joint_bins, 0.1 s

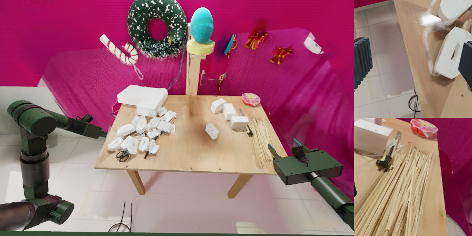R joints 77 -67 -78 -138 17 54 -5, 480 -402 114, 95 -1 -32, 9 -96 28, 86. L joints -112 -83 110 -137 -15 125 -13, 547 348 103, 47 -14 -87, -31 -95 -2, 70. Torso joints 572. Base. Head 0 46. Camera 142 2 608, 70 1 -72, 1 -100 0

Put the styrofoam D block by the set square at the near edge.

128 128 128 128 128 128 128 255 125 128 131 133 117 128 134 203 128 128 128 128 128 128
